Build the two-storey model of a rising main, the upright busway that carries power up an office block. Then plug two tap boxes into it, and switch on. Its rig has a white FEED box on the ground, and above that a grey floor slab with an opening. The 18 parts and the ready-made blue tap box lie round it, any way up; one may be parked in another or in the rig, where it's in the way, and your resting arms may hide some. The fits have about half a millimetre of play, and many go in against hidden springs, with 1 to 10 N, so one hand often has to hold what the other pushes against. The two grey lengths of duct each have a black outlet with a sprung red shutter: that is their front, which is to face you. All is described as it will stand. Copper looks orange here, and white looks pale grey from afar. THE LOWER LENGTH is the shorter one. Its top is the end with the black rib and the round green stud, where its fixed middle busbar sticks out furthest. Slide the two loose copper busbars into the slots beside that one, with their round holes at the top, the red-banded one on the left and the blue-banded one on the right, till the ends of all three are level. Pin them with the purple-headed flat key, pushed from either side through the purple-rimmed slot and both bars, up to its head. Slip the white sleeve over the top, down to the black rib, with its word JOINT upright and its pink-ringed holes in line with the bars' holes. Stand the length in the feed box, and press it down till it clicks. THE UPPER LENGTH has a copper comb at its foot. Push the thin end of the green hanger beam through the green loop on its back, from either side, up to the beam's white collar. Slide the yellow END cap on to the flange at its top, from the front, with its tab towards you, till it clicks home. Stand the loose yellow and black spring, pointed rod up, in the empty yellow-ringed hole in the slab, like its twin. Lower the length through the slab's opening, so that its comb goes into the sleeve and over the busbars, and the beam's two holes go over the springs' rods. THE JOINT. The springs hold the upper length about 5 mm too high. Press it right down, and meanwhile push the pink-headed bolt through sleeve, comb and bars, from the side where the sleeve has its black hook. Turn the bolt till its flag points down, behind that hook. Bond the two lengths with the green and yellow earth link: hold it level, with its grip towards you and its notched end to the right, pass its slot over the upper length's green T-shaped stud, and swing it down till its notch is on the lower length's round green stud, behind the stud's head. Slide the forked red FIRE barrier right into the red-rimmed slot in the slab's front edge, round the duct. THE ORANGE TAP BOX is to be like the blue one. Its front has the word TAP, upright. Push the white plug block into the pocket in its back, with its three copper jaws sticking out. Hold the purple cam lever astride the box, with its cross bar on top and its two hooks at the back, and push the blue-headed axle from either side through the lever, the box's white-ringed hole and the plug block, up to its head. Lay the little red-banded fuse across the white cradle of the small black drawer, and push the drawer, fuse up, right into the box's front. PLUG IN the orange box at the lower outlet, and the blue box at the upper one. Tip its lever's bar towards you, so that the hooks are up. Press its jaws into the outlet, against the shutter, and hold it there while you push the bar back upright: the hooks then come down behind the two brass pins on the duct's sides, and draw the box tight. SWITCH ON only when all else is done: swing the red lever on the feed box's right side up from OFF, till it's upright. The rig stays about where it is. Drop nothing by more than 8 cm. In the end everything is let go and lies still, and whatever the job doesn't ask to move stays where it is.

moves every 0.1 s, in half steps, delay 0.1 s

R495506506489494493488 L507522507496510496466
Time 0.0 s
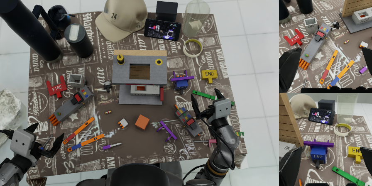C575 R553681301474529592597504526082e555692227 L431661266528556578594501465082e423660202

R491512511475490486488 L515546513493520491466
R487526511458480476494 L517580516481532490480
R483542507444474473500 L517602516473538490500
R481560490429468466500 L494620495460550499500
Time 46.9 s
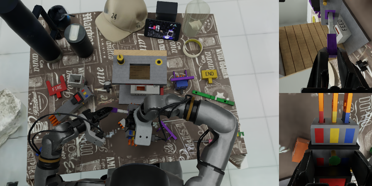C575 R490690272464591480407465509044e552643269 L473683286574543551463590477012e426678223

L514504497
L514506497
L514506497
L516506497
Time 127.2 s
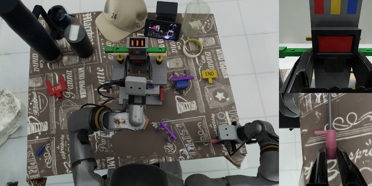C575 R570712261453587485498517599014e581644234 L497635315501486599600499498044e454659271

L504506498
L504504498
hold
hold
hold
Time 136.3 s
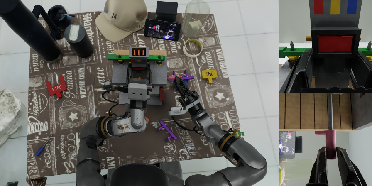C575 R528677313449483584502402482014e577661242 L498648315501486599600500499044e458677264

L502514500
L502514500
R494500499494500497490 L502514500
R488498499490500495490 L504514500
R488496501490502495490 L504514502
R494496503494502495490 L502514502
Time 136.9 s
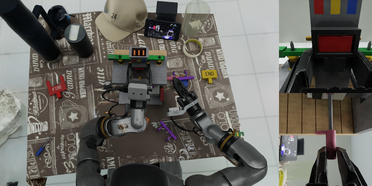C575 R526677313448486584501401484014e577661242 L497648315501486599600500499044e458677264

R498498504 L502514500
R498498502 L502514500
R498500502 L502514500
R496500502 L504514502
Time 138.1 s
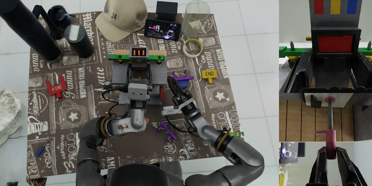C575 R522676314449489585500401487014e576662244 L498648315501486599600501499044e458677264

R482500498 L502514500
R480500498 L502514502
R482500498 L502514500
R482500498 L504514500
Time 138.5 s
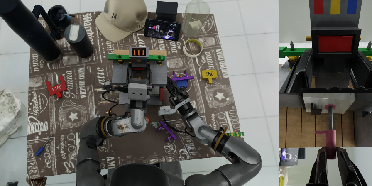C575 R519676314449489585500401487014e575664245 L498648315501486599600501499044e458677264

R480502498 L504514500
R482502498 L502514502
R482500498 L502514502
R482500498 L502514500
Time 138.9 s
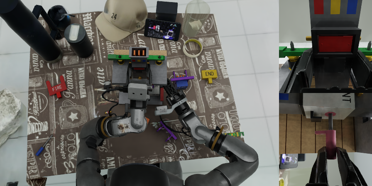C575 R516676314449489585500401487014e573665246 L497648315501486599600501499044e458677264

R482500498 L502514500
R488500499 L504514500
R492500497 L504514500
R494500497 L502514502
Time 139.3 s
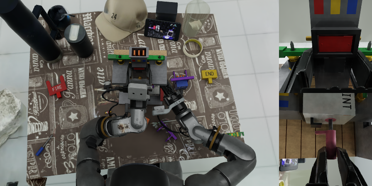C575 R514676314449489585500401487014e573666247 L498648315501486599600501499044e458677264

R494500497 L502514502
R496500498 L502514500
R496500498 L502514500
R496500498 L504514500
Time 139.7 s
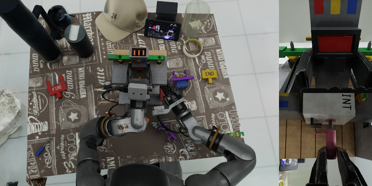C575 R514676314449489585499401487014e572666247 L498648315501486599600501499044e458677264

L504514500
R498500500500500500515 L502514500
R498500500500500500515 L502514502
R500502500500500500511 L502514502
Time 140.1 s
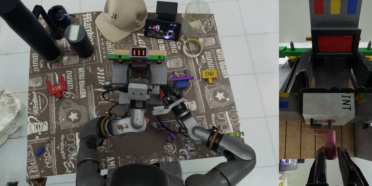C575 R514676314449489585499401487021e572666247 L498648315501486599600501499044e458677264

L504514500
R497504484496490498500 L502514500
R493504467492482495500 L502514500
R481504436487464491500 L504514500
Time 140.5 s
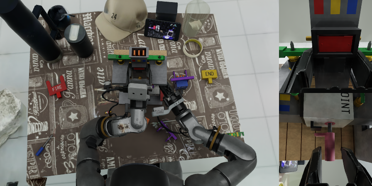C575 R513676312446490583499401487027e573664246 L498648315501486599600501499044e458677264

R471506413483452488500 L504514502
R474510403482438480500 L502514502
R478508402484428475500 L502514502
R500508458487444483500 L502514500
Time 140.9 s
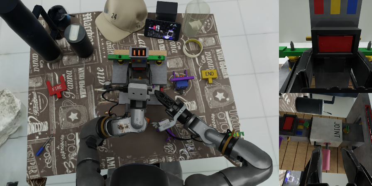C575 R510676298422502563491401492027e578655243 L497648315501486599600501499044e458677264

R519512514487464493500 L502514500
R528512567487490507500 L502514500
R532508589489506515500 L504514500
R532500591490516521500 L504514500
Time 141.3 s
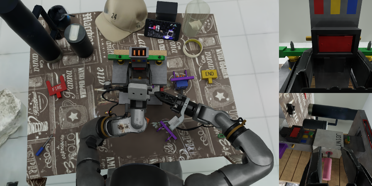C575 R510677300410508544488401495027e576653247 L498648315501486599600501499044e458677264

R534492589494522524500 L502514502
R527490559496518518500 L502514502
R519492532497512510500 L504514500
R513490515499508506500 L504514500
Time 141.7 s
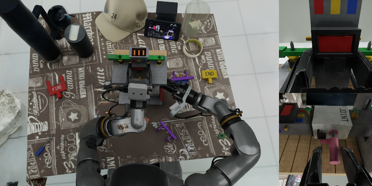C575 R513678311413502550497400499027e572657253 L498648315501486599600501499044e458677264

R507490511500506504500 L502514500
R507490509500504504500 L502514502
R505492508 L502514500
R507494509 L502514500
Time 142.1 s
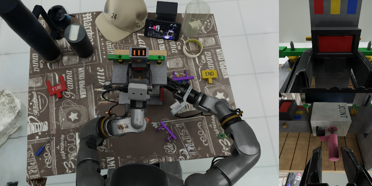C575 R514677312414501551498400499027e572657253 L498648315501486599600501499044e458677264

R504496504 L502514500
L504514502
L504514502
L502514500
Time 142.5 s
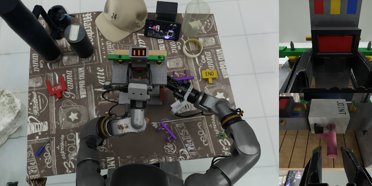C575 R515677313415500552499400499027e572657253 L498648315501486599600501499044e458677264

L502514500
R498500502 L502514500
R496500504 L502514502
R494500505 L504514502
R492500505502502500500 L504514500
R494502503 L502514500
R498502504 L502514500
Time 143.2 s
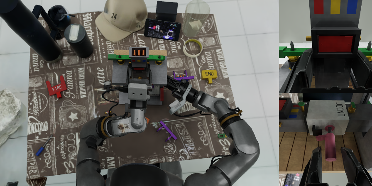C575 R513676314415499552500400498027e571657253 L498648315501486599600501499044e458677264

R498504500500500500473 L502514500
R500504500498500500473 L504514502
R500504500498500500487 L504514502
R500504500500500500487 L502514500
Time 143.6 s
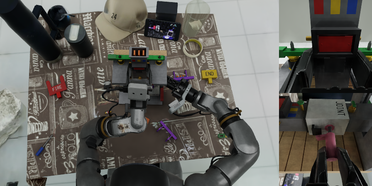C575 R513676314415499553500400498015e571657253 L498648315501486599600501499044e458677264

R500502500500500500487 L502514500
L502514500
L504514502
L504514502
L502514500
L502514500
L502514500
L504514502
L504514500
R502500500520500500490 L502514500
R502500500540500499490 L502514502
R502498500554500497490 L502514500
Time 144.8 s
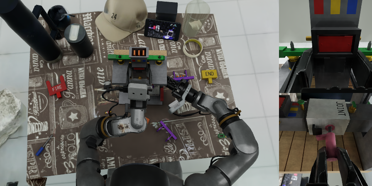C575 R513676314415497552501400496015e571658253 L498648315501486599600501499044e458677264

R502498498557500495490 L502514500
R502498498556500497490 L504514500
R502498498558500497490 L504514502
R502500498558500497490 L502514502
